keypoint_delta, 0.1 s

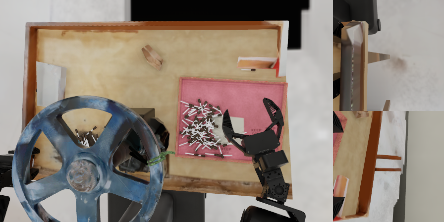R 116 761 14, -29 26 92, 96 3 29, 94. L -518 865 -179, 0 100 0, 7 0 100, 51. Camera 874, -11 99 -2, 99 11 0

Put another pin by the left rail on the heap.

L499500499498500483502500518
